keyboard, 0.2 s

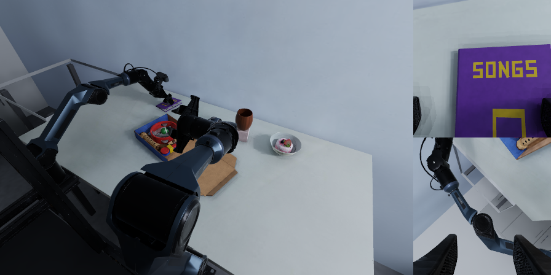R -100 388 504, -63 34 70, -31 71 -63, 45. L -232 626 1014, 38 83 41, 74 0 -68, 99. Camera 657, 0 67 74, 100 0 0

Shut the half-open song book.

L> d1 f4 w1
